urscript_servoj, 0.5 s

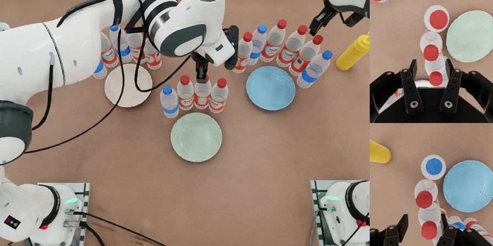R joints 21 4 -9 -115 1 119 151, 559 -409 261, -1 1 -100, -64 77 1, 54. L joints -30 23 -26 -93 10 114 37, 401 -7 258, 0 -1 -100, -99 10 0, 54. Camera -32 37 1048, 31 1 -95, -1 -100 -2
servoj([0.3650, 0.0674, -0.1617, -2.0056, 0.0232, 2.0852, 2.6275]) # right
rq_move(98) # right
servoj([-0.5267, 0.4008, -0.4512, -1.6209, 0.1751, 1.9975, 0.6415]) # left
rq_move(99) # left

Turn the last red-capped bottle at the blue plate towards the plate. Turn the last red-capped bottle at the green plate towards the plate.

servoj([0.3590, 0.0315, -0.1677, -2.0745, 0.0001, 2.1208, 2.5976]) # right
rq_move(99) # right
servoj([-0.5531, 0.4383, -0.4447, -1.5821, 0.1944, 1.9817, 0.5869]) # left
